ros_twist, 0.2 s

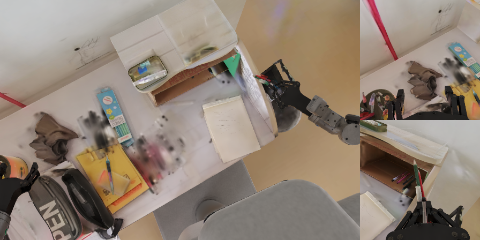R 338 -280 134, 85 52 -12, 53 -79 32, 6. L 360 444 221, 76 -28 -59, -36 -93 -1, 72. Camera 173 77 1058, 18 -7 -98, -37 -93 0

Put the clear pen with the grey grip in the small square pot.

right_twist: {linear: {x: -0.001, y: -0.004, z: -0.001}, angular: {x: 0.03, y: 0.01, z: -0.04}}
right_gripper: {position: 0.024}
left_twist: {linear: {x: -0.027, y: -0.046, z: -0.029}, angular: {x: 0.06, y: 0.21, z: 0.09}}
left_gripper: {position: 0.033}
